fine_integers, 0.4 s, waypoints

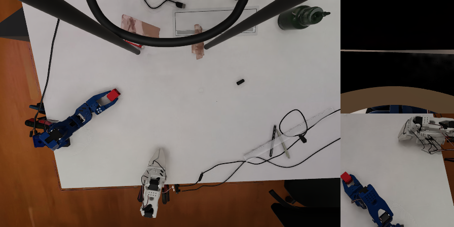R 223 166 23, 75 59 -30, -62 78 -2, 31. Camera 448 292 767, 0 -25 -97, 100 0 0
22306,16554,2251,-6404,17924,4442,3082

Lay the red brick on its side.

22350,16589,2017,-6210,17972,4592,0
